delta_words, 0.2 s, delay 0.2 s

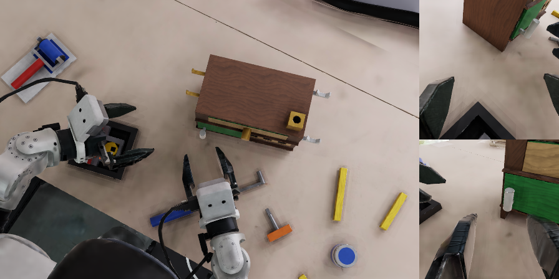R -11 777 121, -25 19 95, 97 0 26, 48. L -118 779 169, 88 39 28, 40 -27 -87, 82. Camera 832, 0 98 19, 100 0 0

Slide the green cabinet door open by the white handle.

R left 7 up 4 away 2 tipaway 1 ccw 1 open 1 L right 0
